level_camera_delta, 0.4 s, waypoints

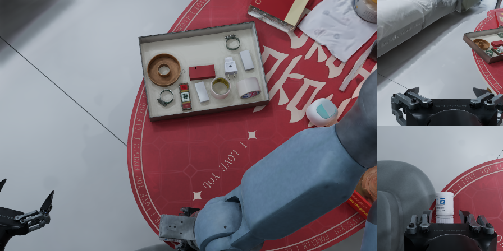R -21 1040 33, -26 97 2, 9 0 100, 53. L -329 972 128, 20 59 78, 97 -3 -23, 104. Camera 1101, 0 97 25, 100 0 0

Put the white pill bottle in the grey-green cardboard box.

R490541500500500500501
